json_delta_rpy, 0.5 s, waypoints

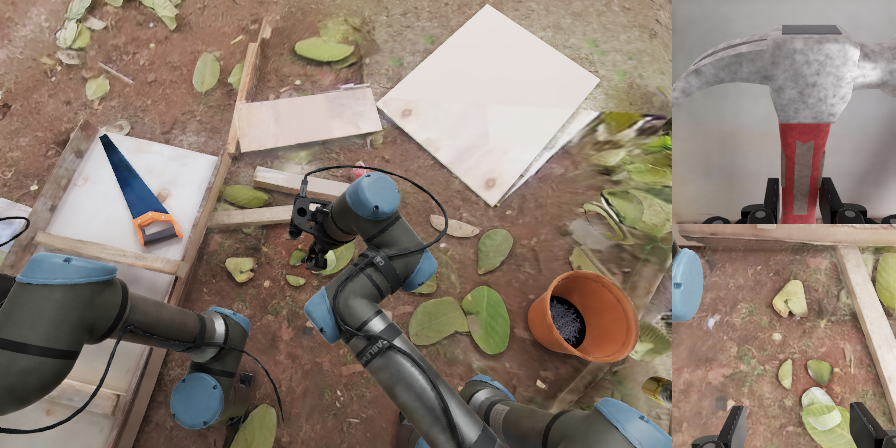R 370 100 349, -4 42 -91, 100 8 0, 69. L 140 758 153, 2 -44 -90, 100 -1 2, 29. Camera 124 -15 1135, 37 8 -93, 20 -98 0

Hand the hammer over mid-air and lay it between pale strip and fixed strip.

{"right": {"position": {"x": 0.0, "y": 0.0, "z": -0.1}, "rotation": {"roll": 0.0, "pitch": 0.0, "yaw": -0.1}}, "left": {"position": {"x": -0.4, "y": -0.1, "z": -29.5}, "rotation": {"roll": -0.3, "pitch": -0.3, "yaw": -0.1}, "grip": 0.00}}
